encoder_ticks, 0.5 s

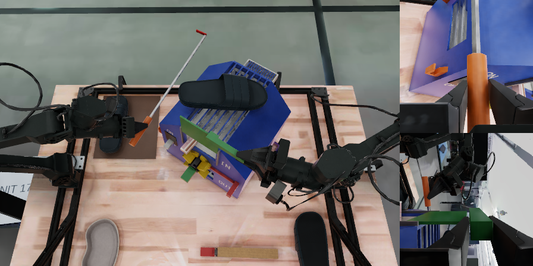R joints 29 66 57 9 45 -90, -56 -89 390, 29 96 0, 1 0 100, 16. L joints 17 49 46 -29 -4 -57, 91 174 249, 31 -79 -53, -39 -61 69, 18. Camera -299 -2 1020, 43 1 -90, 1 -100 -1
2383,2803,2696,2154,2564,1025,16,2240,2601,2574,1716,1998,1400,18

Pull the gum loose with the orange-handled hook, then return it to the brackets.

2383,2803,2696,2154,2564,1025,5,2310,2589,2491,1737,2064,1481,5
